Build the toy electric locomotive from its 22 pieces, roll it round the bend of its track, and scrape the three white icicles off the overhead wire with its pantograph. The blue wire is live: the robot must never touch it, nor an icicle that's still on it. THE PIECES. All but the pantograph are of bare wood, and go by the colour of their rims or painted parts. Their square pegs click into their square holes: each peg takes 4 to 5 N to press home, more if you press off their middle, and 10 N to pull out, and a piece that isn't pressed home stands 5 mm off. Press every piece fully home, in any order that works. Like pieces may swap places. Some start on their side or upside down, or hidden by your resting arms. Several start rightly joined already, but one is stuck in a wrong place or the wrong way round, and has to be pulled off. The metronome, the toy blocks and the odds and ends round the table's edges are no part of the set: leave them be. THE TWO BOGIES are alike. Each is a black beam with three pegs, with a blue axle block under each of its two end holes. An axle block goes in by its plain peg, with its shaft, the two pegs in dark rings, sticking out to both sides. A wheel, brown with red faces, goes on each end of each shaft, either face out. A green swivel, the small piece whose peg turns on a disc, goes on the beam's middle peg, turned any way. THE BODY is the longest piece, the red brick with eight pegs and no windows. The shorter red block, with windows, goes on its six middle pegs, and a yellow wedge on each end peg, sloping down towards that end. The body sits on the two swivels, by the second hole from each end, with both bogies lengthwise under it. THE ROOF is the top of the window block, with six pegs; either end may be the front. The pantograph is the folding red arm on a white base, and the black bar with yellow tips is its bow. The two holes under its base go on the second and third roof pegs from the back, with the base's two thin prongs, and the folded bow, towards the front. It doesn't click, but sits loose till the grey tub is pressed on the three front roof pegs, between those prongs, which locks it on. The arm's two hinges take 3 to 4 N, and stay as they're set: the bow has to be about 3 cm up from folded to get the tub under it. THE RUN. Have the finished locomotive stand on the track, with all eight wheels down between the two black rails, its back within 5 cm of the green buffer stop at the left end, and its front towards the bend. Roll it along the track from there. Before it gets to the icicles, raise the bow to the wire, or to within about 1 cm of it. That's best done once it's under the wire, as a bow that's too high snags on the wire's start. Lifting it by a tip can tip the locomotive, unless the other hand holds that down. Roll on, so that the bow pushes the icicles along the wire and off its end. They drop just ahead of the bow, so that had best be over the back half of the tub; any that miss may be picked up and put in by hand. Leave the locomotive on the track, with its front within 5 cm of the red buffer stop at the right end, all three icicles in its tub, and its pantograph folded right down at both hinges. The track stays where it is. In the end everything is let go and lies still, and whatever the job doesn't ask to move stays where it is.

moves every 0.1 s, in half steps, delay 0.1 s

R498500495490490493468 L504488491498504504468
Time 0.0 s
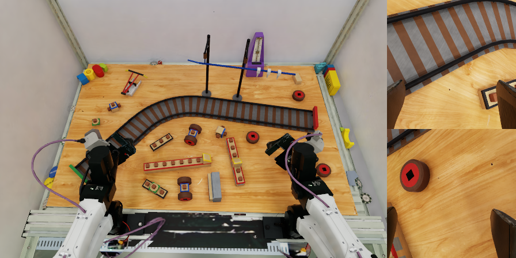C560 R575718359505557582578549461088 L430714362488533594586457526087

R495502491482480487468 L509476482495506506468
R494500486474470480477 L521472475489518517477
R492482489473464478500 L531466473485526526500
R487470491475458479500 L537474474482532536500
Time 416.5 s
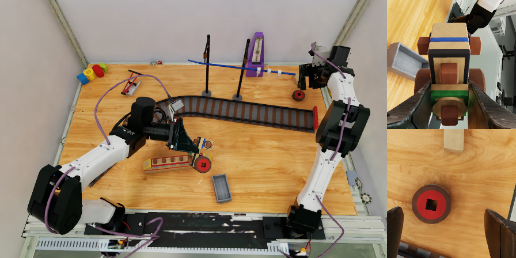C560 R615718436496577563599493515076 L500687341597523499519417448031

R485542499485500504500
R482542500486500502500
R481540502487498503500
R482534500487498503500
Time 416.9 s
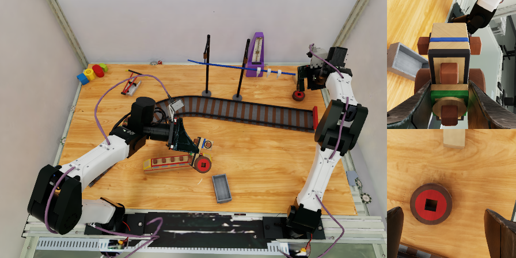C560 R615721436497579561599493514076 L500687341597523499519417447031

R485528499489498504500
R487524498491500505500
R487522498491498505500
R487522498491498505500
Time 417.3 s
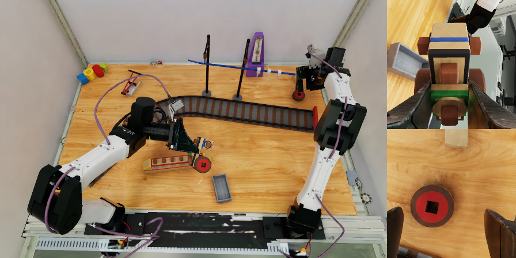C560 R614722436497580560599493514076 L500687341597523499519417447031

R487522498491498505500
R486522497491498505500
R487522496491498505500
R487522496491498505500
R487518496492498503500
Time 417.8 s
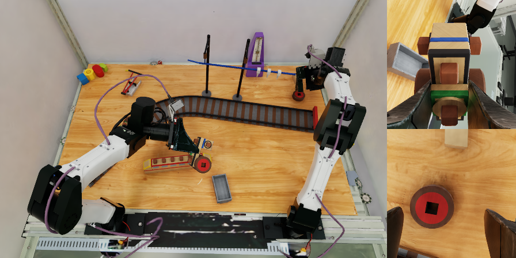C560 R614723436497580559599493514076 L500687341597523499519417447031

R488516496494498504500
R487514498494500504500
R487514498494500504500
R487514498494500504500
R489514499494498504500
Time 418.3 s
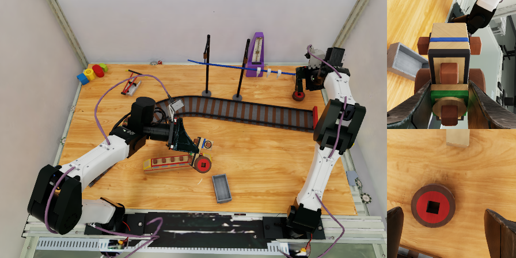C560 R614723436497581559599493514076 L500687341597523499519417447031

R490514497495498502500
R492514498
R491512496
R491512496
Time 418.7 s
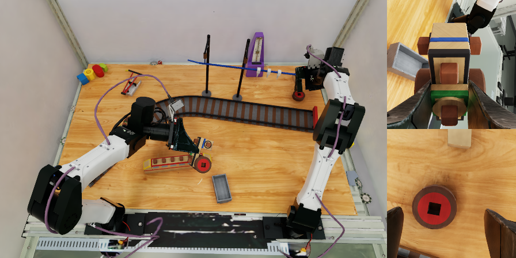C560 R614724436496581558599494515076 L500687341597523499519417447031

R493512496
R493512496
R494512495
R494512495
R494512495
R494512495
R492514494498486504500
R490516493502472505500
R486518493506458505500
R486518493510450507500
R489518490512446508500
R490516488513444509500
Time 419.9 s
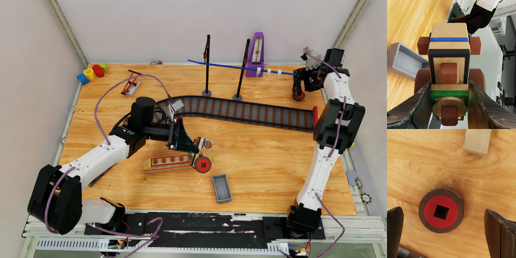C560 R611725436486579559596495529076 L500687341597523499519417447031

R487514489513442509500
R484506492516442508500
R482500496518440509500
R480498490517440511500
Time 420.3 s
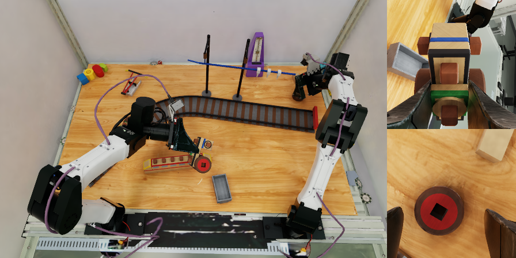C560 R610728435471576558587495550076 L500687341597523499519417447031

R483498489513454511500
R484500483508470511500
R485510481504482511500
R486514488503488508500
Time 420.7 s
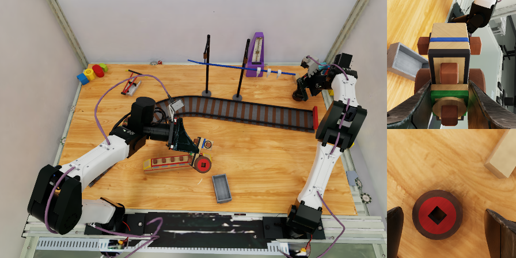C560 R609728435460573556577493564076 L500687341597523499519417447031

R490522488503490508500
R490522488501492507500
R491524491501492507500
R494522495503494508500
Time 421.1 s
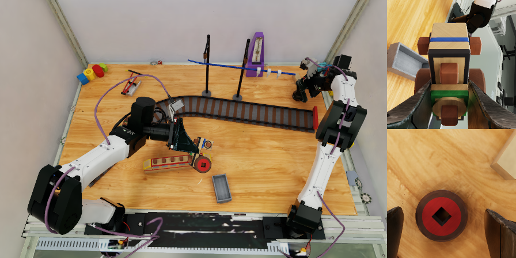C560 R608730434458573555575494565076 L500687341597523499519417447031

R494524495503494508500
R494530495503494508500
R492530494503494508500
R494524495503494508500
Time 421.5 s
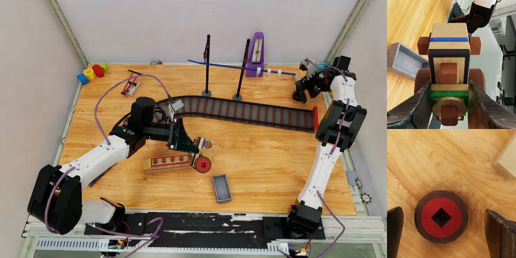C560 R608731434459572555575493566076 L500687341597523499519417447031

R494520495503494508500
R494514495503494508500
R494514495503494508500
R493514492503494508500
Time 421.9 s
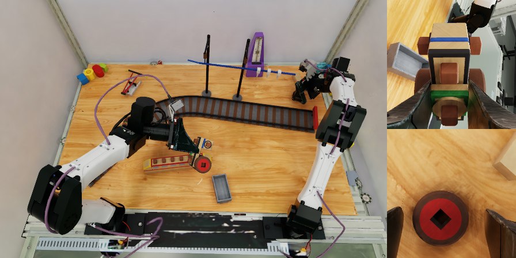C560 R608732435459572555575493566076 L500687341597523499519417447031

R493514492501494507500
R493514492501494507500
R493510492501494507500
R495510493501494507500
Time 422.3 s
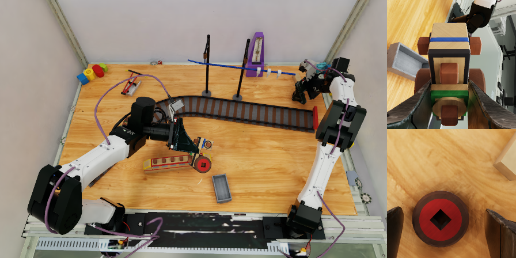C560 R608733434458572555575493566076 L500687341597523499519417447031

R495512493501494507500
R495510493501494507500
R493510492501494507500
R493510492501494507500
R495508493501494507500
R495508493501494507500
R493510492501494507500
R493508492503494508500
R495508493503494508500
R493508492501494507500
R495508493501494507500
R495508493501494507500
R495508493501494507500
R495508493501494507500
R495508493501494507500
R495506493501494507500
R496504494501496507500
R496502494
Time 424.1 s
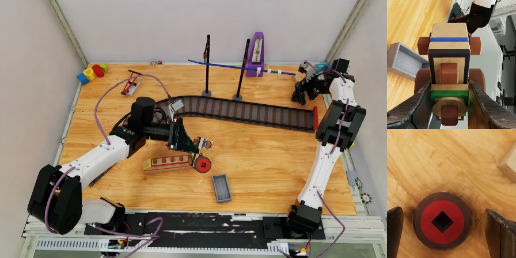C560 R608734434456571555574494567076 L500687341597523499519417447031

R498500495
R498500495
R498502495
R498502495
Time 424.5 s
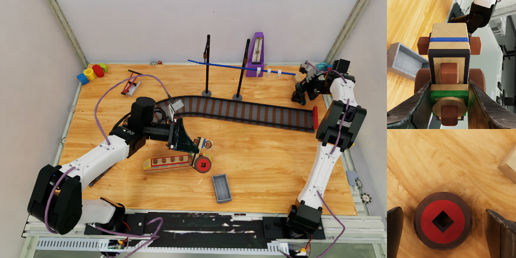C560 R608734434455570555573494568076 L500687341597523499519417447031

R498502495
R498502495
R498502495
R498502495
R500502496
R500502496
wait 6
R499500497498500499463
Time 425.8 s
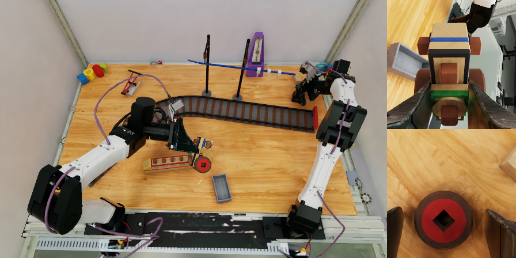C560 R608734434454570555573495568076 L500687341597523499519417447031

R498500499498500499463
R498500499500500500473
R499498502501500498489
R499498502501500498489
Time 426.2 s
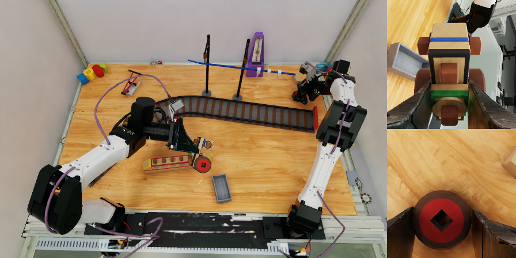C560 R607734433454570554573496568051 L500687341597523499519417447031

R499498502501502498489
hold
hold
hold
hold
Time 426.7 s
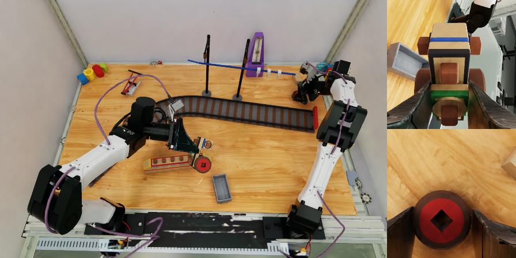C560 R607734433453569555573496568051 L500687341597523499519417447031

hold
R504500500
R504498500
R504498500
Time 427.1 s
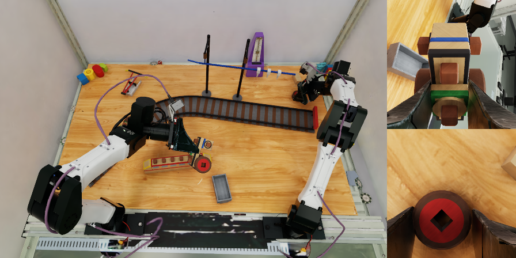C560 R607734433453569555573495568051 L500687341597523499519417447031

R505500498
R504500500
R504500500
R504500500
R504498500
R504498500
R504498500
R504500500
R504500500
R504500500
R504500500
R504498500
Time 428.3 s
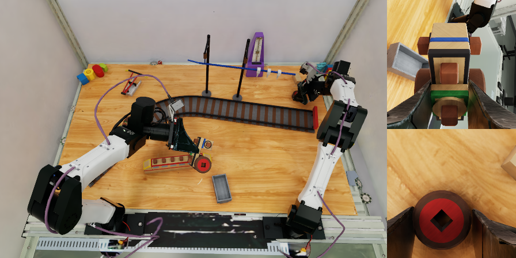C560 R607734433454569555573495568051 L500687341597523499519417447031

R504498500
R504500500
R504500500
R504498500
R504498500
R504484500
R505468498
R514452489494514495490
R525434481488528492490
R532418471487542491490
R535406470490548493490
R536400471495554491490
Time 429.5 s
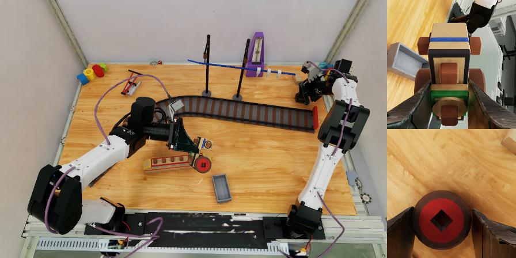C560 R610732429462576553581500559051 L500687341597523499519417447031

R542402478500556491490
R540408477504558491490
R543410476509558491490
R540398464514558489490
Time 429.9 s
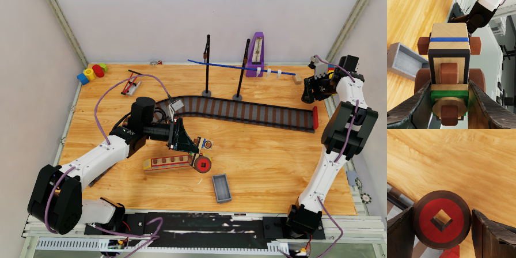C560 R614723422479582554593500537051 L500687341597523499519417447031

R543382454520556487490
R539368439526546484490
R534358430532534480490
R525364418535516475490
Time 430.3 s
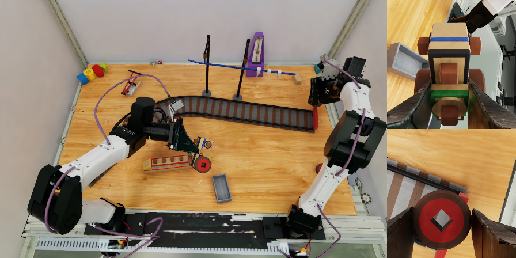C560 R617712410496582557599495514051 L500687341597523499519417447031

R511374414536500471490
R499394424533486469490
R494412435530478466490
R491424451528472467490
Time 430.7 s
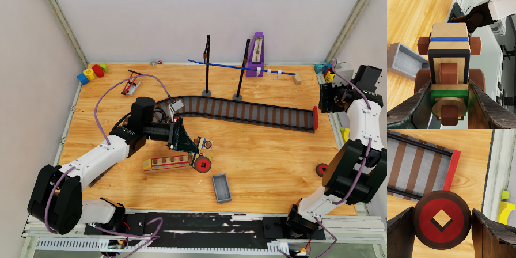C560 R617696393507575566598484508051 L500687341597523499519417447031

R473438455525464468490
R459440460525456468490
R461450474522462473490
R445454484521456475490
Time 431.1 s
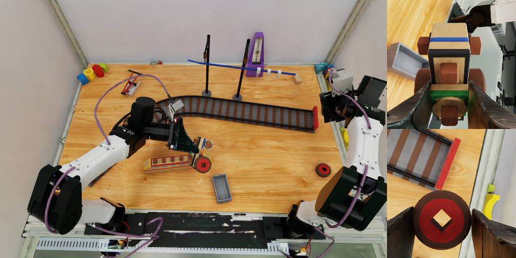C560 R613689382508569572594471518051 L500687341597523499519417447031

R430462488520452477490
R440474495516458481490
R423472498516454481490
R417470501518452482490
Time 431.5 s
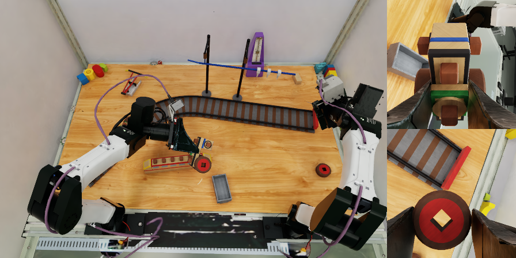C560 R605686378502564577587461530051 L500687341597523499519417447031

R427476504516458486490
R419476502516454486490
R417474501516454486490
R422478504515458487490
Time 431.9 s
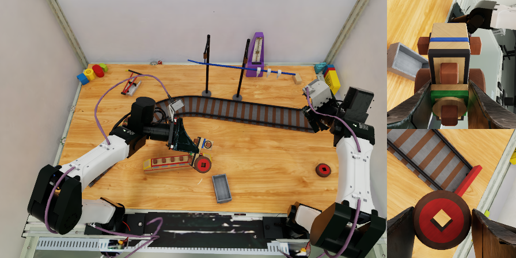C560 R594685376493561579578454543051 L500687341597523499519417447031

R415478501514454489490
R413478500514454489490
R420480501513458491490
R411480496513454491490
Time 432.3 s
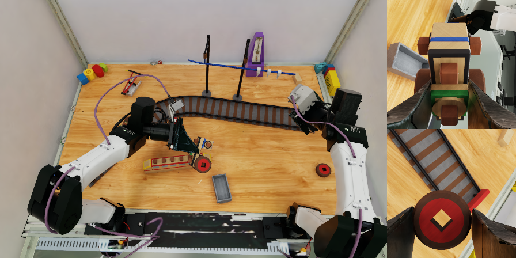C560 R582684374481559578566449555051 L500687341597523499519417447031

R410478493514454494490
R418478495514458494490
R411480490513454495490
R410480487513454495490
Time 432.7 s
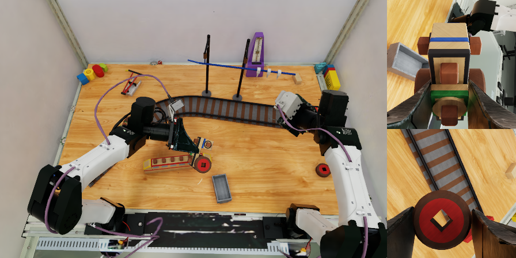C560 R570683372469558576554445564051 L500687341597523499519417447031

R417480488513456495490
R411480481513454495490
R409480477513454495490
R415480478513458497490
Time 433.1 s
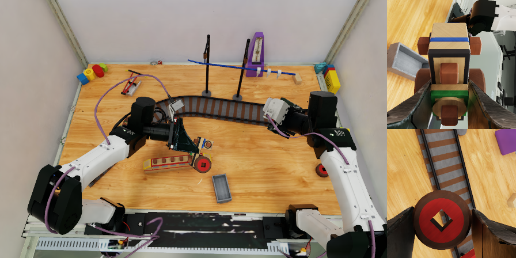C560 R558682368457557570540442571051 L500687341597523499519417447031

R413480473513456497490
R413480468513454500490
R421482470513458500490
R417482464513454500490
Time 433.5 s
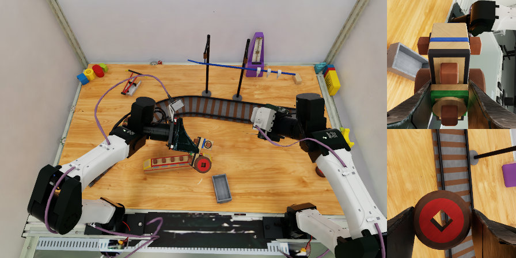C560 R546682363446556563524439575051 L500687341597523499519417447031

R416480459513454500490
R423480462513456502490
R420478454513456502490
R422478450513454502490
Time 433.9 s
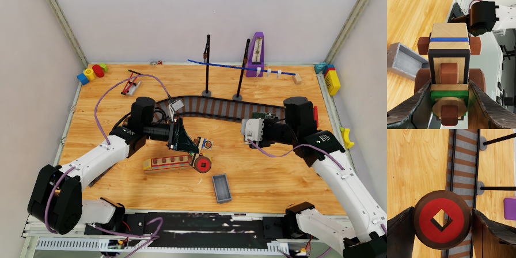C560 R536681357436555554509436577051 L500687341597523499519417447031

R428480451513458502490
R429478445514456503490
R431478441514454503490
R436478444513458504490
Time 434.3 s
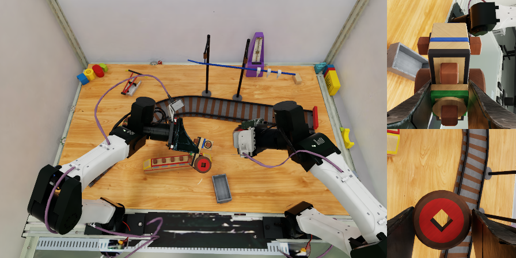C560 R526681348428554543495434575051 L500687341597523499519417447031

R435480437512454504490
R438480436512456504490
R441480438511458505490
R447480440511460505490
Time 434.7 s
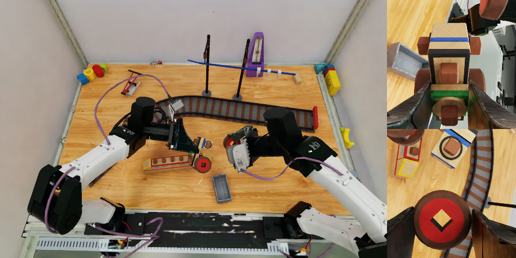C560 R518680339422554531481431570051 L500687341597523499519417447031

R456478449510464507490
R462480455510468507490
R465480458508470506490
R469482463507474508490
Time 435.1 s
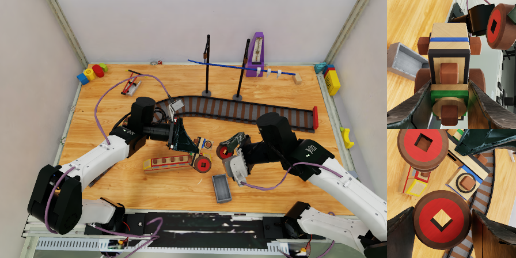C560 R514680331418553522472430565051 L500687341597523499519417447031

R474482472505478507490
R476484486505482507490
R474486494505484507490
R471488499505484507490
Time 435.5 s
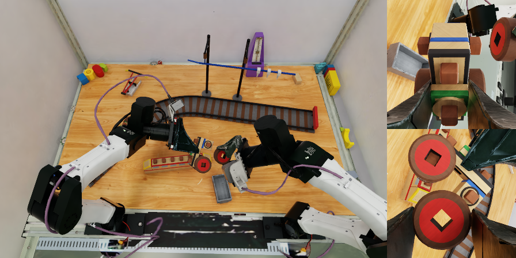C560 R512680328417553518468429563051 L500687341597523499519417447031

R467490504505484507490
R466490506505484507490
R469484505506486510490
R472478502507486512490
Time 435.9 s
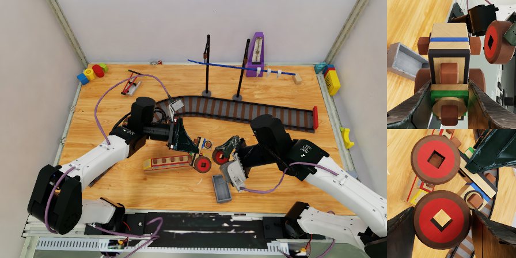C560 R511682329418555515465430563051 L500687341597523499519417447031

R475472501507488512490
R476474499507488512490
R478476500506488510490
R477476502506488510490
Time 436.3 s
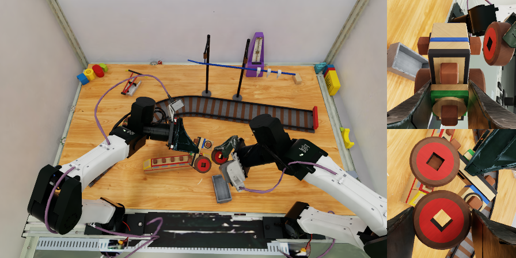C560 R511682329417554515465430562051 L500687341597523499519417447031

R478476500506490510490
R478476500506490510490
R479474501505490512490
R479474501507490512490
R479474501505490512490
R478474500506490510490
R478474500506490510490
R478474500506490510490
R479476501506490510490
R479476501506490510490
R481476502506490510490
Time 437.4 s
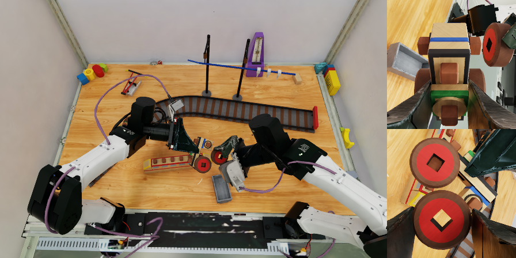C560 R510682329417554514465430562051 L500687341597523499519417447031

R481474502506492510490
R481474502506492510490
R483476503506492510490
R483476503506494510490
R483476503506494510490
R483476503506494510490
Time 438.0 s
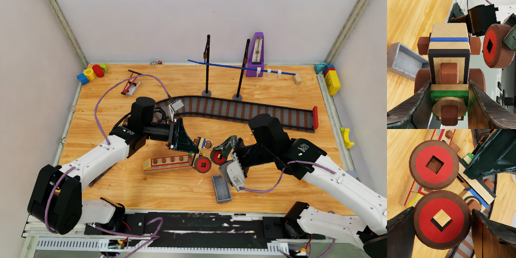C560 R510682329417554514465429561051 L500687341597523499519417447031

R486478502505494509490
R486478502505494509490
R486480502505494509490
R481480506505492507490
R479482512506492505490
R476484517506490505490
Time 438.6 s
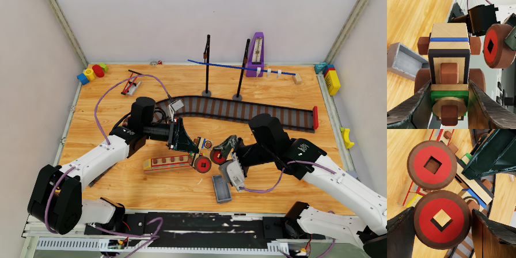C560 R509682329417553514464429561051 L500687341597523499519417447031

R477480520508490506490
R479472516510490507490
R478466518512490508490
R476468522512492508490
